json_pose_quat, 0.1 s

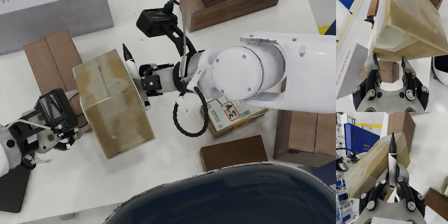R 472 0 291, 34 67 -66, 25 -74 -62, 16. L 452 115 277, 33 -82 -47, -93 -18 -33, 56. Camera 189 22 1045, 27 -8 -96, -27 -96 0
{"right": {"position": [0.472, 0.000, 0.291], "rotation": [0.354, -0.909, -0.055, -0.211], "gripper": 0.016}, "left": {"position": [0.452, 0.115, 0.277], "rotation": [0.202, 0.607, -0.607, 0.472], "gripper": 0.056}}

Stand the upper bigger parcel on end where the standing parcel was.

{"right": {"position": [0.452, -0.020, 0.278], "rotation": [0.360, -0.914, -0.055, -0.178], "gripper": 0.000}, "left": {"position": [0.431, 0.089, 0.266], "rotation": [0.266, 0.637, -0.576, 0.438]}}
